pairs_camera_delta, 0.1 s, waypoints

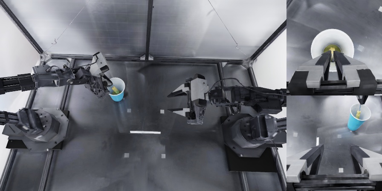R 97 26 612, -82 13 56, 3 -96 27, 43. L -147 -55 769, 51 6 86, 50 79 -35, 3. Camera 839, 2 -42 -91

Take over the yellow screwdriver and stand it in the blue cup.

R: position x=+0 y=+0 z=+0 rotation rx=+0.0 ry=+0.1 rz=+0.1 grip=+1 | L: position x=-4 y=+9 z=+14 rotation rx=-0.5 ry=-0.7 rz=+0.1 grip=-3
